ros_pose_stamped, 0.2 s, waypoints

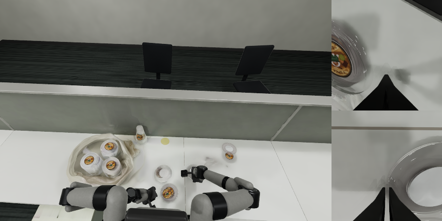R 364 -224 19, 1 0 -100, 100 1 1, 5. L 231 53 23, 18 -38 -91, -39 82 -42, 0. Camera -101 -22 1197, 69 3 -72, 6 -100 2
right_pose: {position: {x: 0.3640, y: -0.2241, z: 0.0193}, orientation: {x: 0.703, y: 0.711, z: 0.004, w: 0.006}}
right_gripper: {position: 0.0048}
left_pose: {position: {x: 0.2308, y: 0.0528, z: 0.0232}, orientation: {x: -0.217, y: 0.952, z: -0.212, w: 0.048}}
left_gripper: {position: 0.0000}

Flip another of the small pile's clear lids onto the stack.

right_pose: {position: {x: 0.3612, y: -0.2241, z: 0.0184}, orientation: {x: 0.704, y: 0.710, z: 0.000, w: 0.002}}
right_gripper: {position: 0.0000}
left_pose: {position: {x: 0.2311, y: 0.0514, z: 0.0231}, orientation: {x: -0.216, y: 0.953, z: -0.209, w: 0.047}}
